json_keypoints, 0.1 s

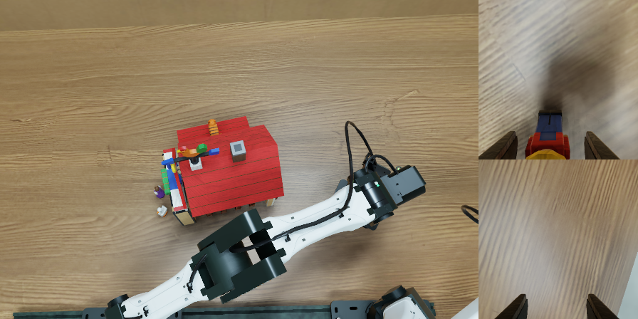R 100 -449 173, 13 -40 -91, -95 -32 1, 35. L 233 -218 39, 22 -13 -97, -50 -86 0, 38. Camera 34 36 906, 34 -1 -94, -3 -100 0
{"right": {"points": [84.2, -401.0, 281.6, 125.8, -440.0, 172.4, 73.8, -457.7, 172.8]}, "left": {"points": [206.6, -202.3, 155.2, 218.3, -242.6, 39.1, 247.3, -192.6, 39.1]}}

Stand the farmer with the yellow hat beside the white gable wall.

{"right": {"points": [84.3, -401.2, 281.5, 125.8, -440.2, 172.4, 73.9, -457.9, 172.7]}, "left": {"points": [206.7, -202.4, 155.1, 219.2, -240.7, 39.0, 246.3, -194.3, 39.0]}}
